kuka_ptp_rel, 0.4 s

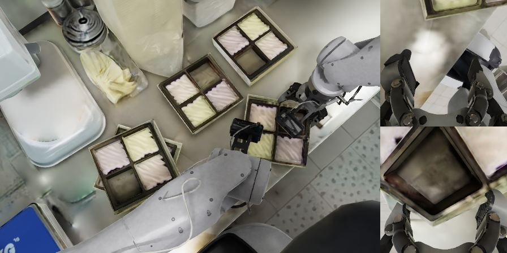R joints -125 22 84 -104 -60 -34 6, 270 -420 17, 0 17 -99, 100 2 0, 101. L joints 13 -97 6 -88 8 37 -66, 234 -174 83, -1 -23 -97, -83 -54 14, 78. Camera 225 -2 881, 22 -18 -96, -64 -77 0

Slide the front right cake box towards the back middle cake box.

R: PTP_REL {A1 1.86, A2 0.28, A3 -1.06, A4 -2.12, A5 5.62, A6 -0.22, A7 3.84}
R: GRIP(99.1)
L: PTP_REL {A1 1.17, A2 -4.14, A3 0.73, A4 4.78, A5 0.34, A6 -0.76, A7 0.71}
L: GRIP(79.3)
